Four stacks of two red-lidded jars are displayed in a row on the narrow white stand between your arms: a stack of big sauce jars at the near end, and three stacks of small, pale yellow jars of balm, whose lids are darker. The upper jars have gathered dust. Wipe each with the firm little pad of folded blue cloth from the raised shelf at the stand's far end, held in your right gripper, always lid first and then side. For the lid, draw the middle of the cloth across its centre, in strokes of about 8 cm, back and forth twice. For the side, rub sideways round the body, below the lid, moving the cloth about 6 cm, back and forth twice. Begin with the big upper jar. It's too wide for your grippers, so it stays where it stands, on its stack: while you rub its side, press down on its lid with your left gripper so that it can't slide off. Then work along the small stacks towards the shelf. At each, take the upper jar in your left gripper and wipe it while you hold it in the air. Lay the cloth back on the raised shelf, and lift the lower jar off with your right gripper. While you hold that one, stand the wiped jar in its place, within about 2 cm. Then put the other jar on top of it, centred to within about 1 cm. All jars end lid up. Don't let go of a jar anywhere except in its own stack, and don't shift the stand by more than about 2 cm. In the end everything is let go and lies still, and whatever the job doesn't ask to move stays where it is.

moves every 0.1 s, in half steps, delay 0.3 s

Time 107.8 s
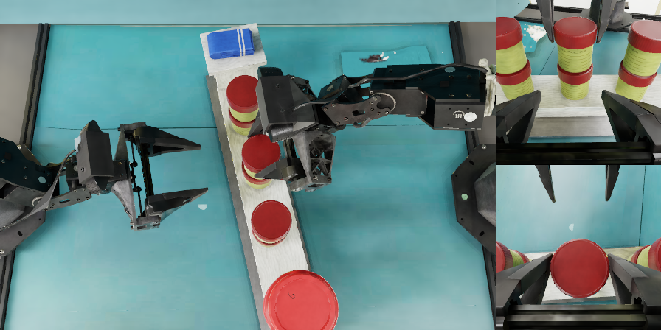C573 R502652297434574488481499598063 L483656294596522518519500402063

R517480504
R533456509 L499498511500494500500
R544438515 L498494523502490499500
R536442540 L496488545500480497500
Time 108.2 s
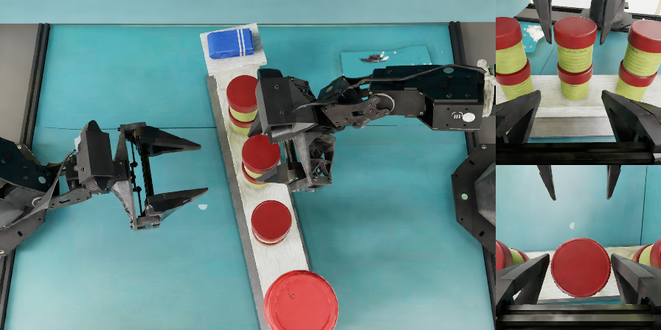C573 R503652296435575488480499598064 L483656294596522518519500402063

R523452559500504503500 L497480562500474497500
R501464577500506503500 L497476578499468496500
R487468581499506506500 L497472581499466496500
R478476583498504507500 L505490571499472496500
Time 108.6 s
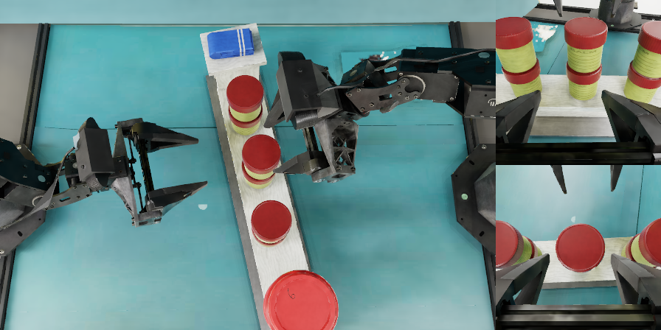C573 R509645301436576487480499598064 L482656299594523526527501404063

R477484584498504504500 L511506564499476496500
R477484584498504504500 L516520544499486496500
R477482584497504505500 L517524527499492498500
R477482584497504505500 L513516513
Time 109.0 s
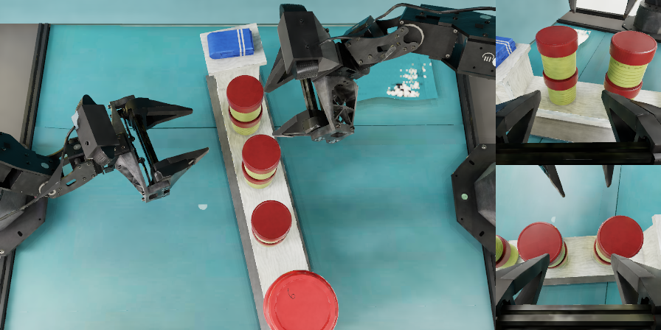C573 R507642314434574489481498598064 L482654311588521542542501409063

R477482584498504507500 L509504508
R477482584499504506500 L505498506
R478480586499504506500 L505498506
R478482583499504506500 L504498507
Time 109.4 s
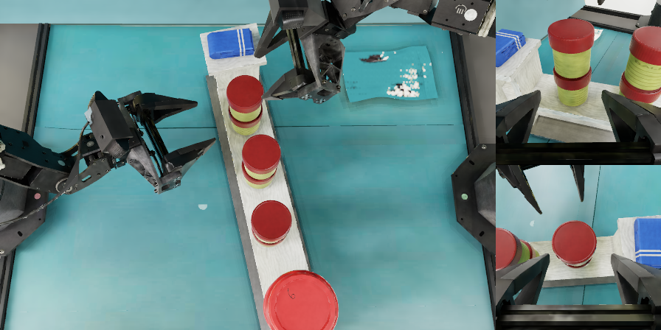C573 R503641330433573489483499599064 L483658314587521544545501411063

R480482579499504506500 L504500507
R486482558499502506500 L505496506
R486498540 L504498507
R487506529 L504498507
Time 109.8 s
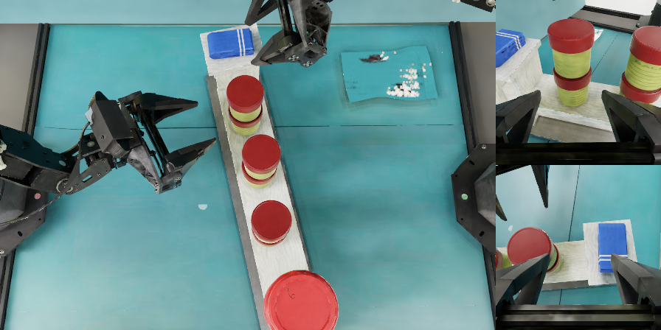C573 R500641341432573490484499599064 L483658314587521544545501411063

R488512523 L504498507
R489506522 L504498507
R492498522499504506500 L504500507
R493496516499504506500 L504498507
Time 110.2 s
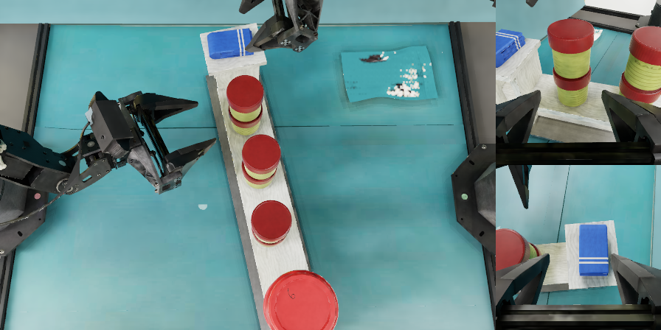C573 R498645346432573489483500599064 L483658314587521544545501410063

R494496515501504504500 L504498507
R496498511 L504498507
R496500508 L504498507
R497502505 L504498507
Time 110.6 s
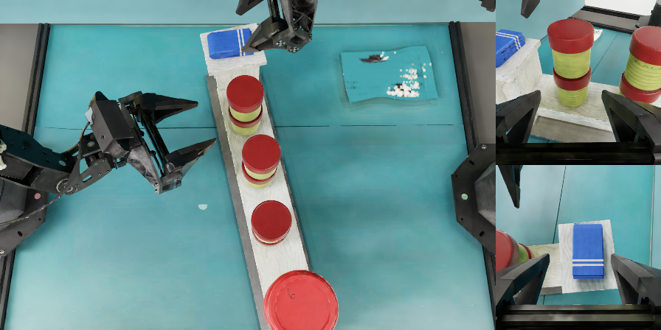C573 R497648348431572490485499599064 L483658314587521544545501410063

L502500506
L501500504
R501494502
R501494502 L501498504
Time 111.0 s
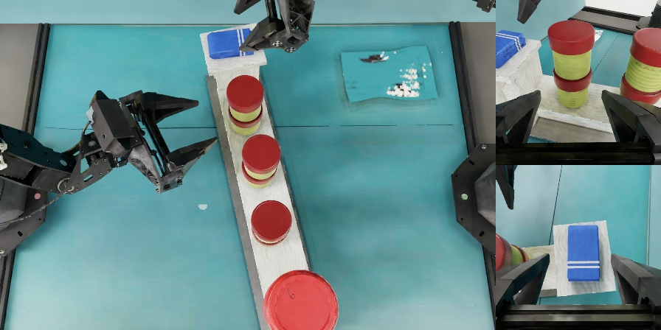C573 R496649349431572491485498599064 L483658314587521544545501411063

R503494500
R503494500
R503494500
R501494502
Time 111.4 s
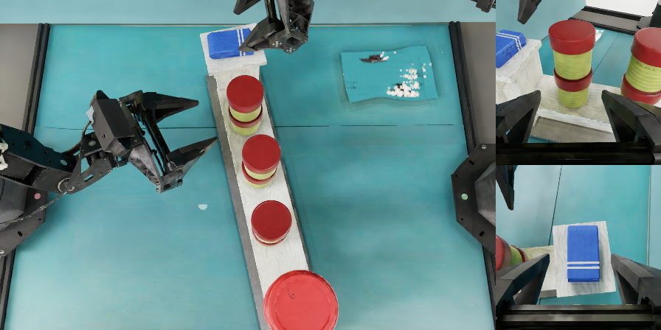C573 R496649348431572491485499599064 L483657314587521545545501411063

R501494502
R501494502
R501494502
R501494502
R501494502
R501496502
R497504503 L509500505
R493514504 L518502509
R487528506 L537502516
R481542503 L549504522
R482546500 L553502526
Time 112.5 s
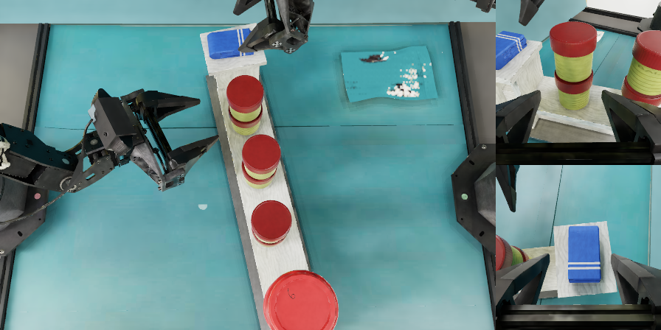C573 R495649349430571491485499599064 L486658316587521545546500411063

R481546495 L550502526
R484538493 L549502524
R485534489 L548498523
R491522489500496500460 L538498518
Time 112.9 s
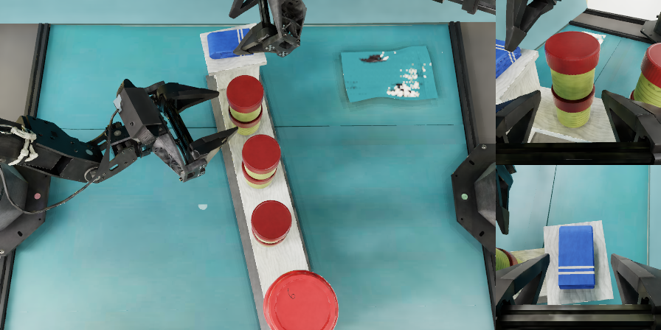C573 R493655350430571491486498599064 L494658320587521545546500411063

R494512489500498500460 L531496513
R496506493499498498474 L519496507500502497471
R498504491499498498486 L510494502500502497471
R496504493499498498486 L503492500502500499483
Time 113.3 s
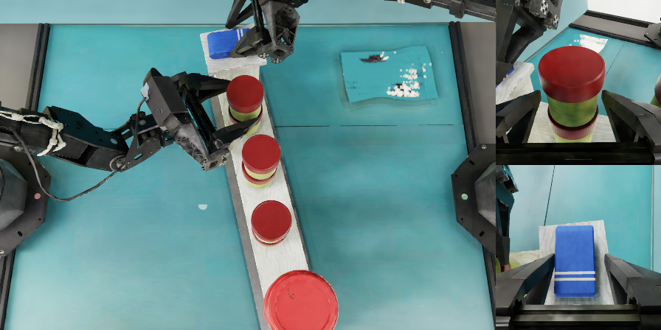C573 R492658350430571491486498599039 L501659323587521545546500411063

R496504493499498498486 L500492500502500499485
R500492490 L500492500500500500485
R500480487 L500492500500500500485
R504454483 L500478497
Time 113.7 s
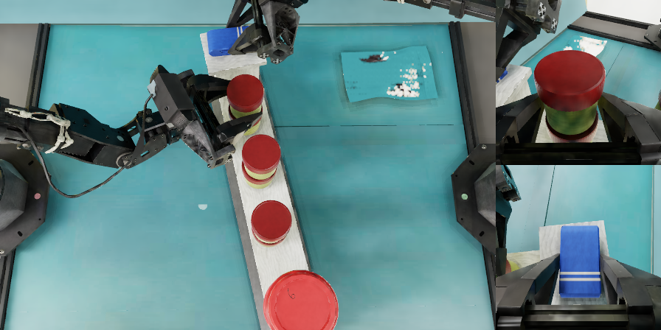C573 R492658350430571491486499599039 L502659324587521544545500411051

R506430479 L499466498
R503410479 L499440496500496497490
R503400479505498506490 L501416494501490494490
R506402476505498506490 L501402486501482492490
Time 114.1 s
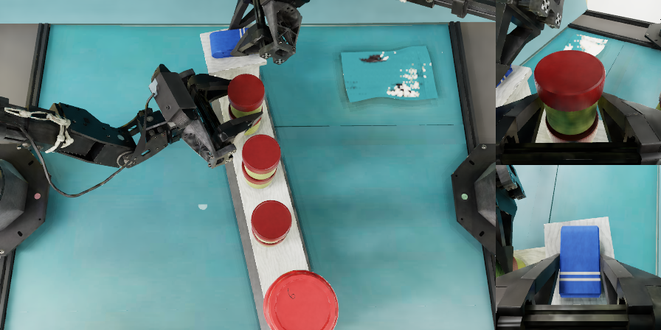C573 R494654348432572489486502599039 L502658324586523545546501411051

R509404470504496505490 L504402476499476493490
R515412462505494503490 L506410469498468494490
R520418455505492503490 L506418469496462493490
R523428447504490505490 L504436468496458493490
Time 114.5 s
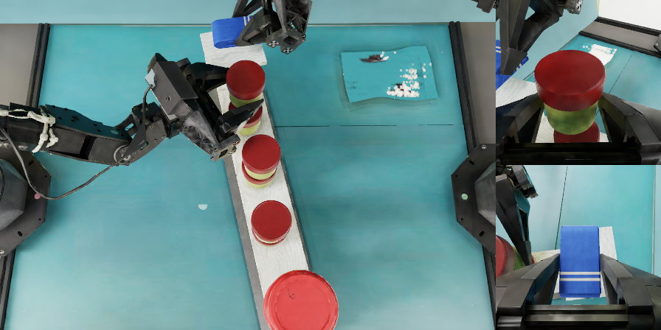C573 R496641344432572489485501599039 L502646324580522556557503418051

R530438442503490503490 L506456466498458494490
R533450436501490502490 L509472464497458497490
R536460434500490500490 L511476463499458498490
R538462432500488500490 L510484465499458498490
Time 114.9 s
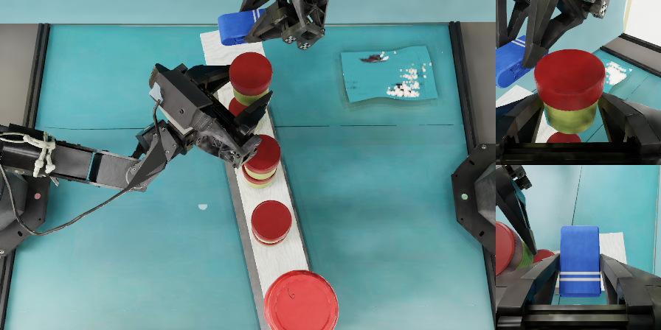C573 R501630336431571487480499598039 L504636319563520575576502435051

R536464434500488500490 L509490467500460497490
R536466434500488500490 L505498475500468497490
R536468434500488500490 L502504480500476497490
R536468434499488498490 L501500489500488497490
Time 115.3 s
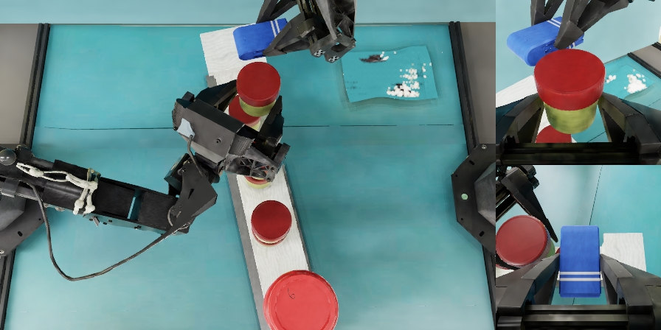C573 R507623326432571482473498596039 L505636315541520589591502458051

R534468435499488498490 L499492493
R523482455499492498490 L502484493
R519486461499494498490 L504484492
R519488463 L502484490
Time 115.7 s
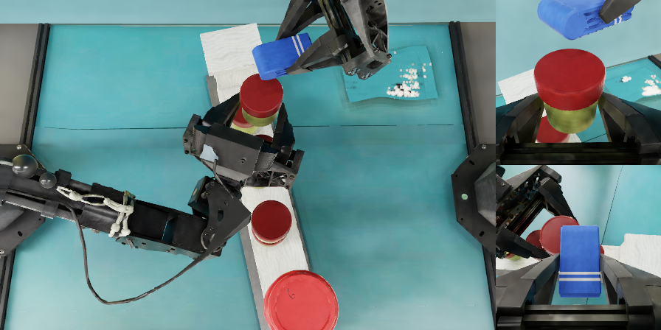C573 R513617316433570478467498595039 L505638314533520592594503466051

R519486461500494497490 L501486492
R513494471500494497490 L502486493
R503508479 L502486493
R497520481499496498490 L502486493
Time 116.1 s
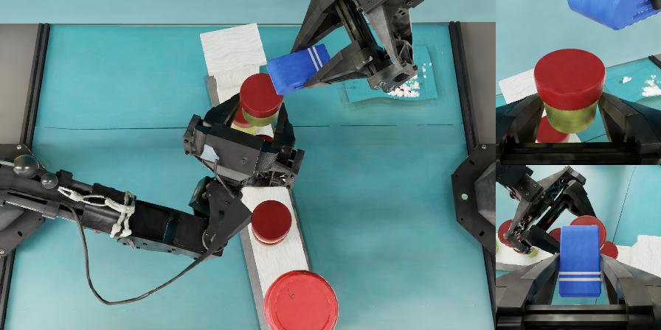C573 R517614311433570476465498594039 L505638314533520592594502466051

R495520481 L501486492
R493520488 L502486493
R489520493 L501486494
R489520496 L501486494
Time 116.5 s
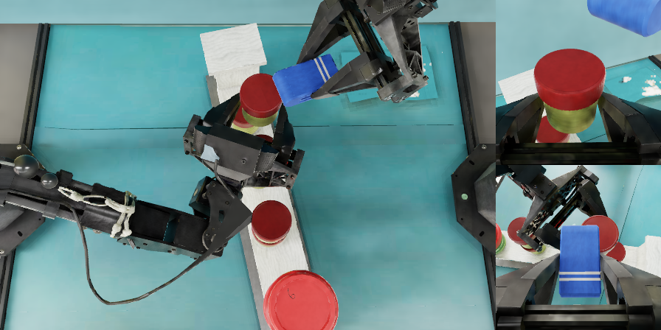C573 R517615308434571475463498593039 L505638314533520592594502466051

R487522497 L501486494
R487522497 L501486494
R489518496 L501486494
R491514495 L501486494
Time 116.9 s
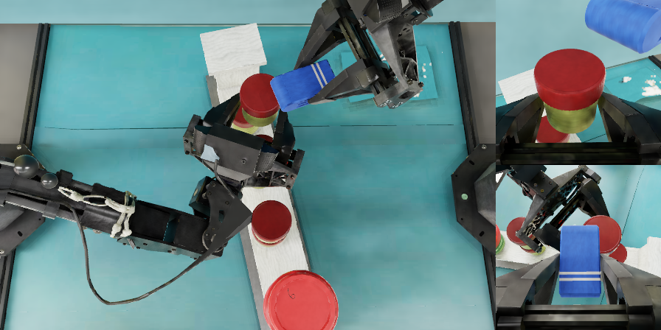C573 R517616308433570475463497593039 L505638314533520592594502466051

R493514495 L500486497
R493514495 L500488497
R493514495 L499490498
R493514495 L499492498
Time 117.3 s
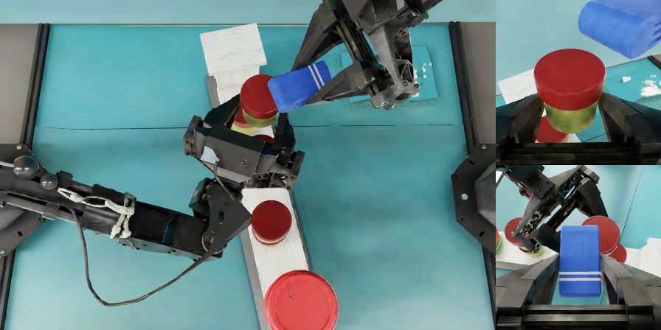C573 R516617308433570475463498593039 L506637313534520592594502465051

R493512495 L499492498
R493512495 L500492500
R493512495 L500492500
R495510497 L500492500
R496508498 L500492500
R496508498 L500492500
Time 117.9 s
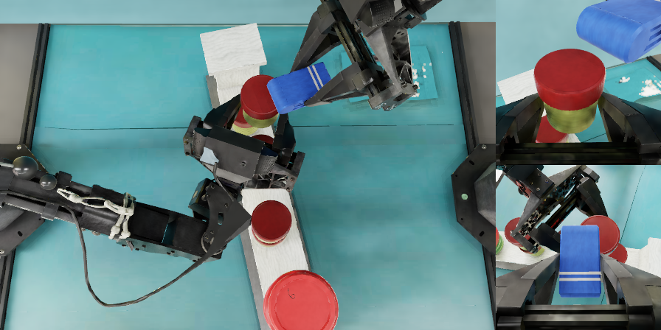C573 R516618307434570475462498593039 L506637313534520592594502465051

R497506500 L500492500
R497506500 L500494500
R499506498
R499506498
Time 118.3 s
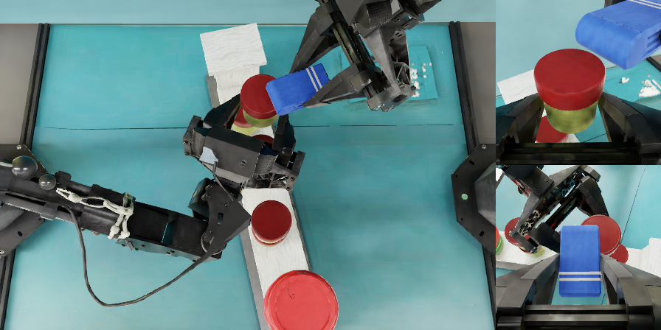C573 R516618307434571474462498593039 L506637313534519592594502465051

R499504498
R497502500
R497502500
R497502500
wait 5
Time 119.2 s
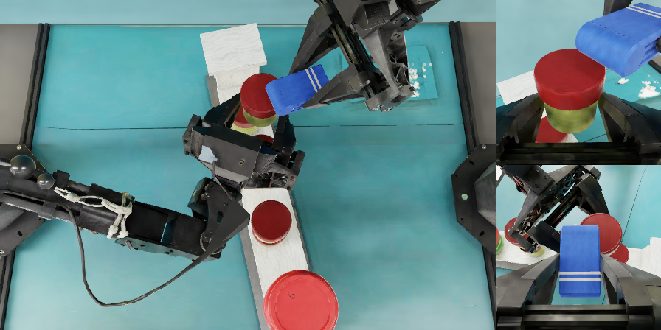C573 R515619307434571474462499593039 L506636313534519592594501465051

R499506498
R500512497
R503522495
R503528495
R503526495
R505522493
R490520500
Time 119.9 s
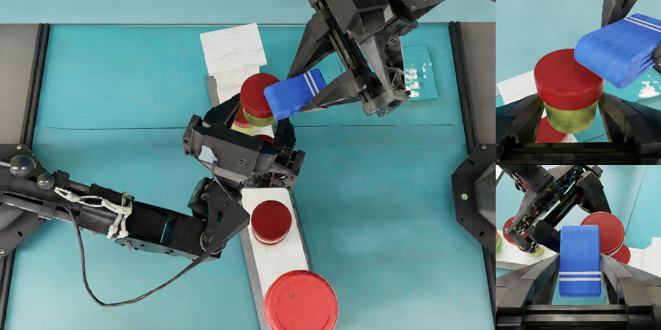C573 R515622307434571474462498593039 L506636313534520592594501465051

R473518505
R448514512
R429512520 L501494502
R450514518 L500496500
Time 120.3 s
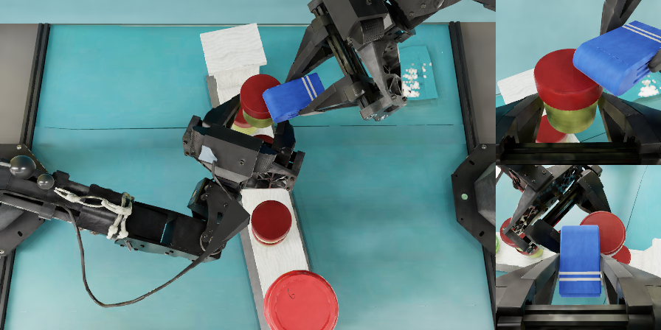C573 R512622307433569474462498592039 L506637313534520592594501465051

R448512519 L500496503
R440512524 L501496502
R454512520
R463510515
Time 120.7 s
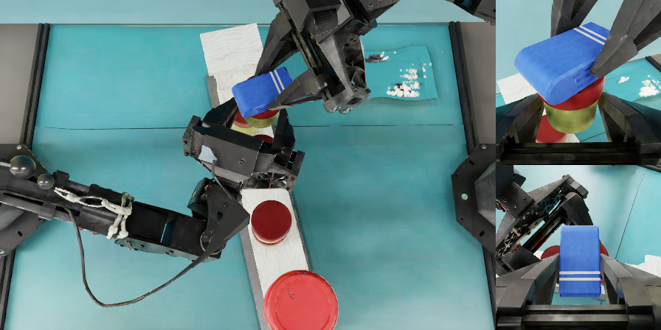C573 R503622309433569474461498592039 L506637313534520592594501465051

R464510517
R492510509
R523512499
R555514491
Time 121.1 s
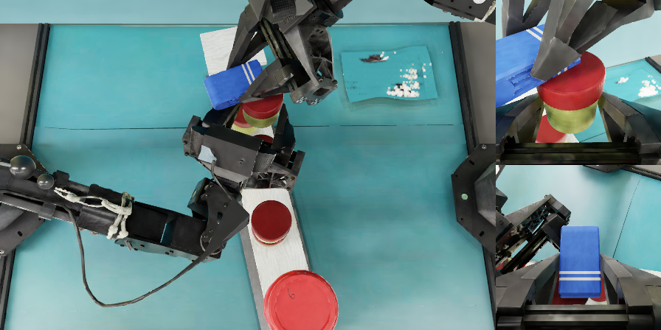C573 R494622312433569473462499592039 L506637313534520592594500465051

R580514483
R562516490502500493490 L497500503
R563518492502500493490 L497502505
R575520490501502494490 L497502505
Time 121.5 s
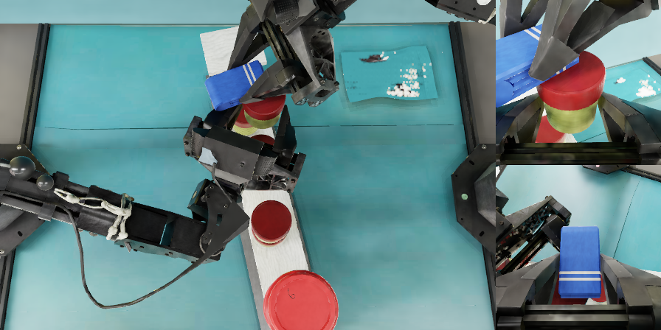C573 R501622309432569473462498592039 L506636312536519591593501464051

R560518494501502494490 L497500503
R550518498499502493490 L498500504
R547520497499500493490 L497500505
R521520503499500493490 L498500504
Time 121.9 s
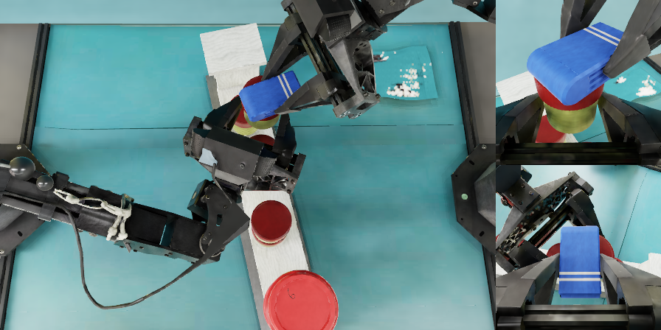C573 R510622306432569474462497592039 L506636312535519592593502464051

R490518513499502493490 L498502504
R458518522499502493490 L498502504
R435514528
R453516521
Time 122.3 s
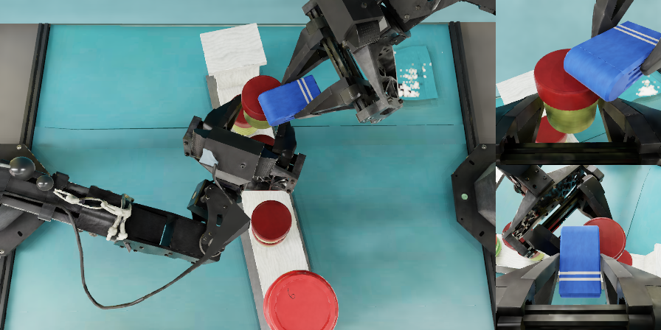C573 R513622306433569473461498592039 L506636313535519592593502464051

R451514520 L502498496
R438514523 L502498496
R453512518 L502498496
R464512517 L502498496
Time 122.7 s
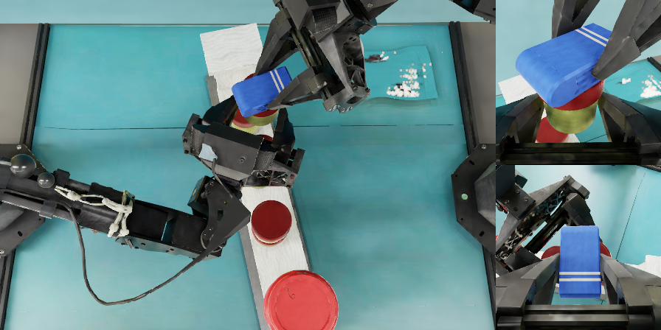C573 R502622310433569473462498592039 L505637314533520592594501466051

R466512518 L502498496
R493514511 L502498496
R523514502 L502500496
R555514491 L502500496
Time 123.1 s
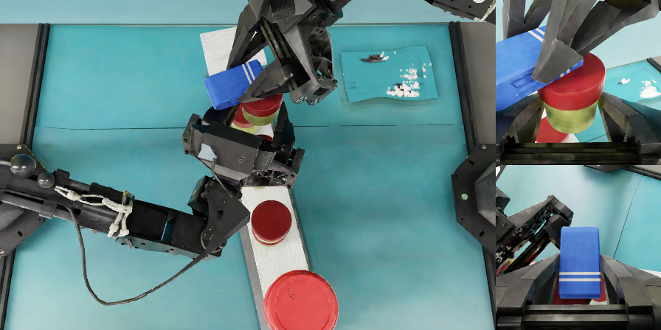C573 R494622311433569473462499592039 L505636314534520592594501466051

R578516485
R562516490 L495500504
R565518493 L494502508
R573522491501502494490 L494502508
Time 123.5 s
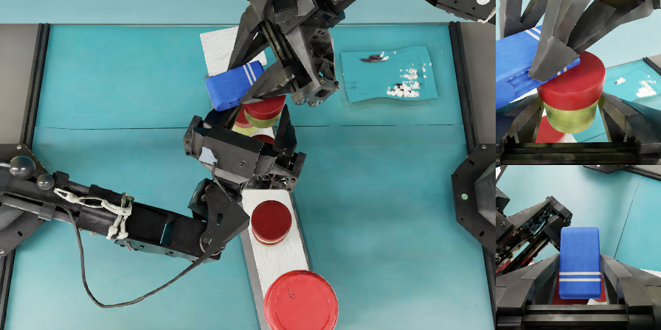C573 R501622309433569473461499592039 L507636312536519591593501463051

R559520496502502493490 L494502508
R550522498502502493490 L495502509
R550522498501500494490 L495502509
R542512507499500493490 L495502509
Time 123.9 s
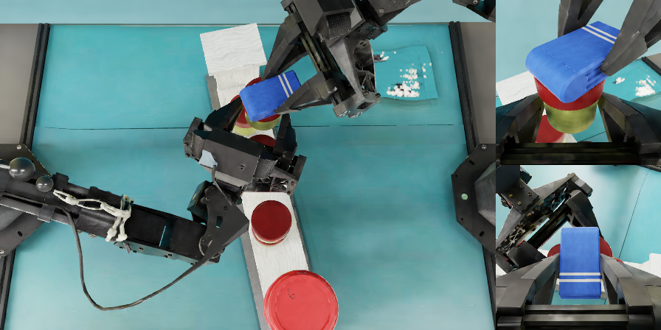C573 R509622306432569473462498592039 L506636312536519591593502463051

R531500519499502493490 L495502509
R522496536499494493490 L494502508
R518488553501484494490 L495502507
R512494568500474497490 L497502505
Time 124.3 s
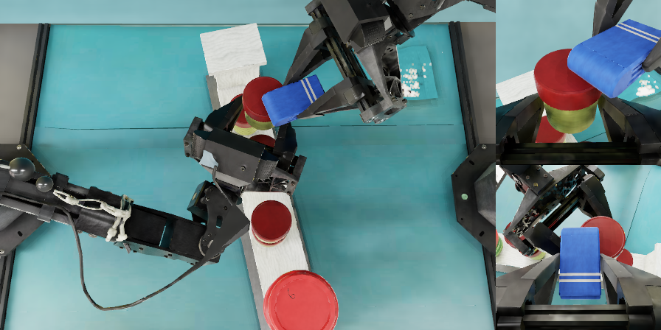C573 R516621306434570472460498592039 L506636312536519591593502463051

R507502575502466499490 L498506501
R506506573499464498490 L499506498
R506510573499462498490 L499504498
R507518567499462498490 L500504497
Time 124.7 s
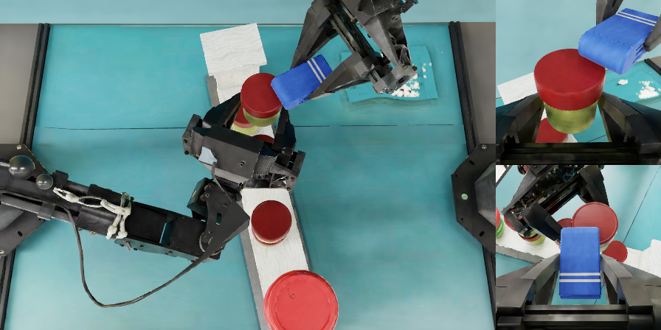C573 R517621315441571461443498582039 L506636314534519592594502465051

R506520557499462498490 L500506497
R506508532500476500490 L501510494
R504512515498480501490 L501512494
R504516505500482503490 L501512494
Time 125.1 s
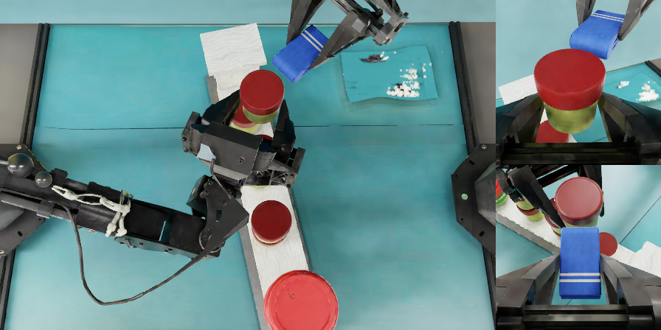C573 R518625325452571449426499568039 L506635314534518592594501465051

R504518502501482502490 L501512494
R503516503501486502490 L501512494
R501510502501488502490 L502512496
R502508499500490500490 L502510496
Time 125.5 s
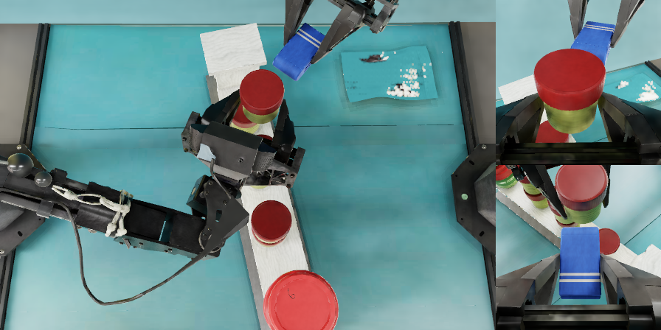C573 R518630326460571442418500557039 L506635314534518592594501465051

R501506494500490500490 L502508496
R499506493501492502490 L502508496
R500504490501492502490 L502508496
R501500492501494502490 L502508496
